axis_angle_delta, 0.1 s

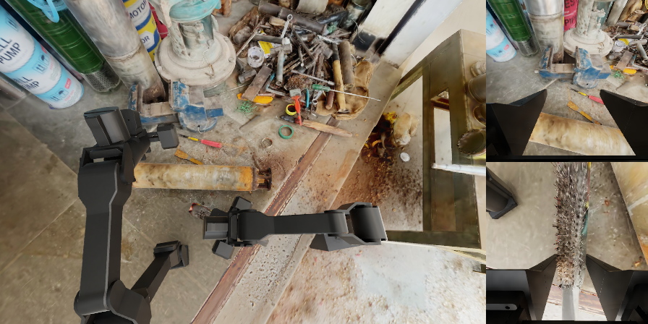R 74 117 60, 12 24 -96, 85 -53 -3, 41. L 355 305 280, 77 0 -64, 0 -100 1, 86. Camera 37 90 766, 35 -8 -93, -15 -99 3

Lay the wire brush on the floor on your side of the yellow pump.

right position: -4.6 -1.9 -4.0; rotation: -0.34 0.01 0.94 13.2; gripper: 0.0
left position: 0.0 0.0 0.0
